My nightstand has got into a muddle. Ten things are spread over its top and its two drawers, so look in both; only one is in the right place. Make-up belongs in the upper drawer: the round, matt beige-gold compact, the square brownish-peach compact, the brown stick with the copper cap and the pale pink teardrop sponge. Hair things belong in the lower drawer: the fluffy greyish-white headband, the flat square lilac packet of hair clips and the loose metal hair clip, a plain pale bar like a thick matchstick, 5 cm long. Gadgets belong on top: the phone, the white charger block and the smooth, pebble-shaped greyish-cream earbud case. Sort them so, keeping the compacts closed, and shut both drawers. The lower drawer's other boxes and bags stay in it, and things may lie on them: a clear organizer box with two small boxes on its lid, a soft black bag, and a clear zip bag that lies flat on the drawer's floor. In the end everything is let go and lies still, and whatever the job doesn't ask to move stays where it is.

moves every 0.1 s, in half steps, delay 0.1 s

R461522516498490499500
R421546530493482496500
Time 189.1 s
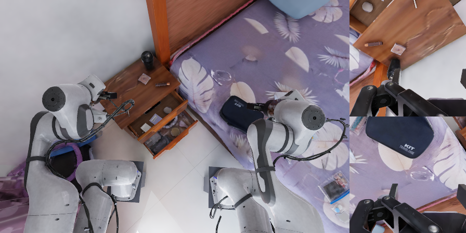C572 R602696330503589546400500507089e577648184 L421694341503588547400501505089e427650192

R384566545490472495500
R362578555490468495500
R357582559490468495500
R357584561490470495500
R359582560488470495500
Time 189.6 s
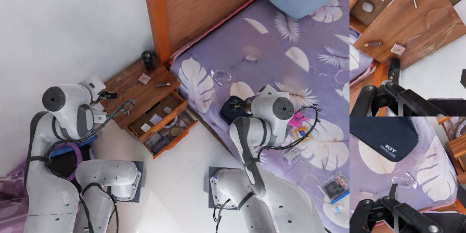C572 R580708337499591541401505487089e582640193 L421694341503588547400501505089e427650192

R361582560488470495500
R360580562489470497500
R359576565489470497500
R357576565487472498500
R355578568486472496500
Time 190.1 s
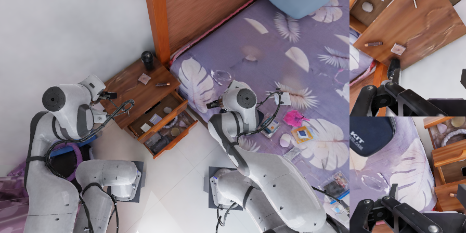C572 R556723346496594534406508467089e583629214 L421694341503588547400501505089e427650192

R357582567486472496500
R359588567486470496500
R367596564486470496500
R373602565488468495500
R381610562488468495500
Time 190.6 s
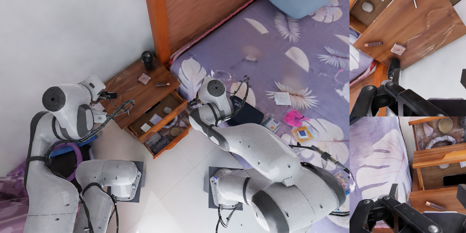C572 R533739354494597525414508449089e577623242 L421694341503588547400501505089e427650192

R387616561490468495500
R392622557489468493500
R393628555489468493500
R397634553490468495500
R398638551488470495500
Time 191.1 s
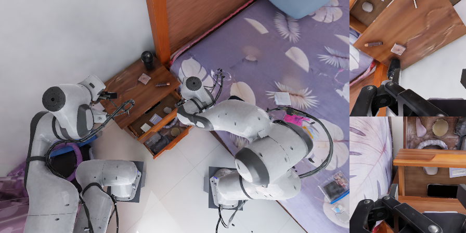C572 R515761361495599516427508432089e569629271 L421694341503588547400501505089e427650192

R402642550490470495500
R405644551490470495500
R409646552490468495500
R415648552492466494500
R429648550494472493500
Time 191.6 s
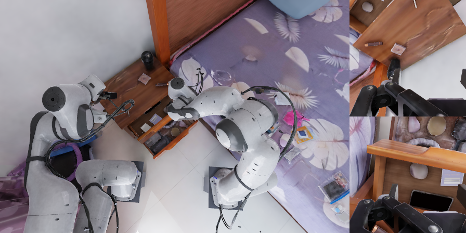C572 R499786366495600508441503419089e560645294 L421694341503588547400501505089e427650192

R439650547496478495500
R454634543499486496500
R463618538501490496500
R473594535503494497500
R476574532506494498500
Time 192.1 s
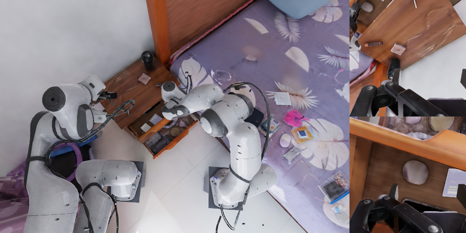C572 R492810370497600503448501415089e552663307 L421694341503588547400501505089e427650192

R481550528506496498500
R486534523506496498500
R491518519506496498500
R494506516506496498500
R496502514
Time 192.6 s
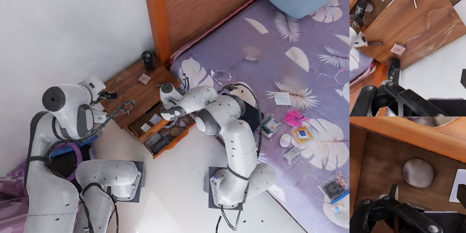C572 R490817372497600503448501414089e549671310 L421694341503588547400501505089e427650192

R497500511
R499500511
R498500509
R498500509
R498500509
R500500508
R500502508
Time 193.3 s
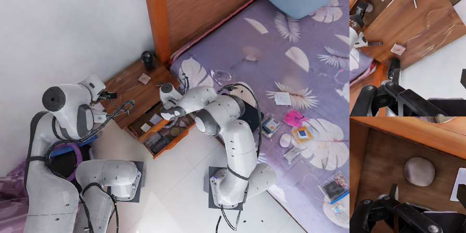C572 R489817373497600504449503414089e549671310 L421694341503588547400501505089e427650192

R499502504
R499502504
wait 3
R502530508
R503558512
R501558510
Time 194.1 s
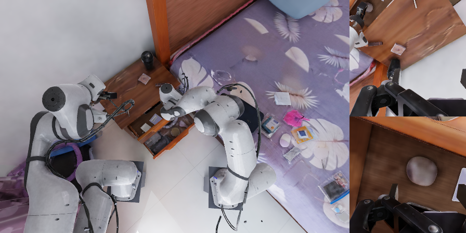C572 R490819374498600505450504414089e548673310 L421694341503588547400501505089e427650192

R498568509
R496566507
R496552507
R493546506
R495540506
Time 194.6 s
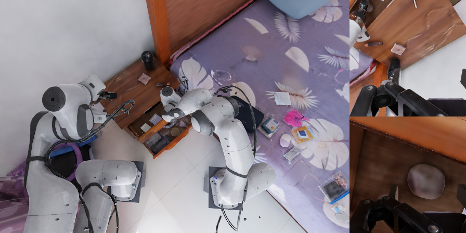C572 R490830374498600505450503414089e546681312 L421694341503588547400501505089e427650192

R495532506
R495528506
R497524505
R497518505
R499516504
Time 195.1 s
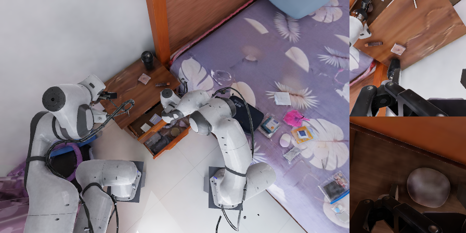C572 R490835374498600505450504414089e545686313 L421694341503588547400501505089e427650192

R499514504
R499512502
R499510502
R501508498
R505510494
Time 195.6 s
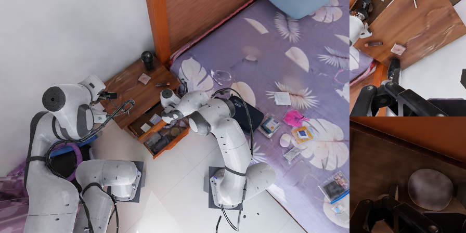C572 R490837375498600506450504413089e544687314 L421694341503588547400501505089e427650192

R505510494
R505510494
R505510494
R505510494
R504510493
R504510493
R504510493
R504510493
R506492492
R507474489
R507474489
R509476489
R511480486498502501460
R510482485498502501460
R512484484498502501460
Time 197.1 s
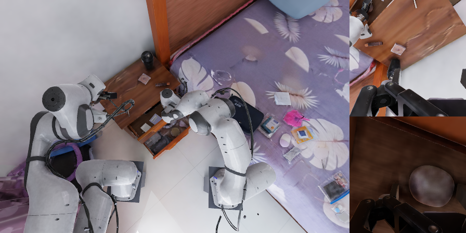C572 R489836375497600506450504413078e544687313 L421694341503588547400501505089e427650192

R511478482498502499460e508476498
R517484480496502499460
R517488480496502499460
R518488482496504499460
R518488482496504499460
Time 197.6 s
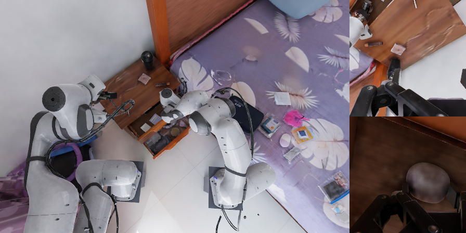C572 R489834375497600507451505413060e544686313 L421694341503588547400501505089e427650192

R518488482
R518488482
R518488482
R514488483
R509488487
R502488491
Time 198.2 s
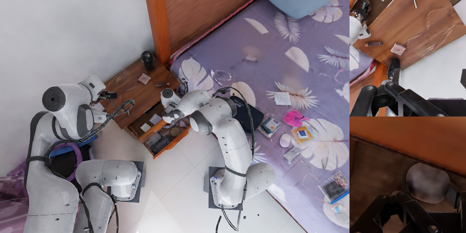C572 R491834374498600505449504414060e545685313 L421694341503588547400501505089e427650192

R496490495
R493492496
R493494498
R494494500
R494494500
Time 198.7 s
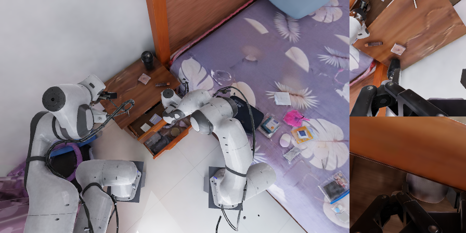C572 R491834373498600505449503414060e546684313 L421694341503588547400501505089e427650192

R494494500
R494494502
R496494501
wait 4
R500472500
R499444498
R506396492
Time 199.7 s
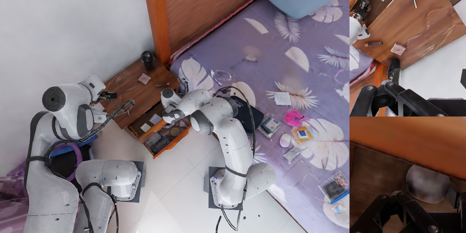C572 R490831373496600506449503414060e547680312 L421694341503588547400501505089e427650192

R513360486
R516334483
R518322482
R514322483
R508326483497504497490
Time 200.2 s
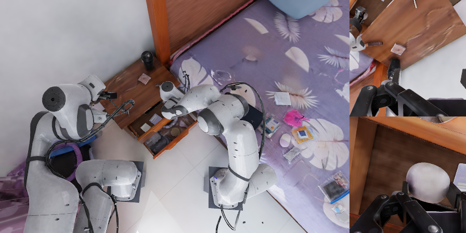C572 R490804374497600507449504414060e552664307 L421694341503588547400501505089e427650192

R491336492496510499490
R477342500496514501490
R448376507496518501490
R425406514496522501490
R390454522496524501490
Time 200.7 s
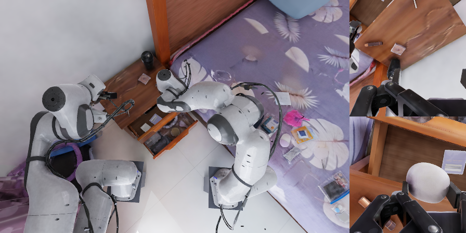C572 R487776375499600508442506418060e555650298 L421694341503588547400501505089e427650192

R362488533495524504490
R341522541495524504490
R333548549495524504490
R356574549495520504490
R378592546497514503490
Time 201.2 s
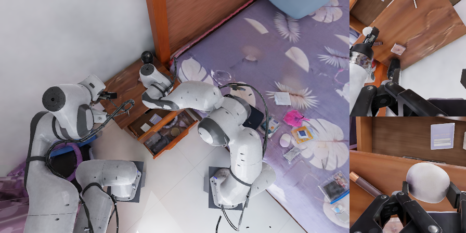C572 R465774378500600508432505427060e546658299 L421694341503588547400501505089e427650192

R416594539496510501490
R443588533496506501490
R462572528
R473558522
R478546517
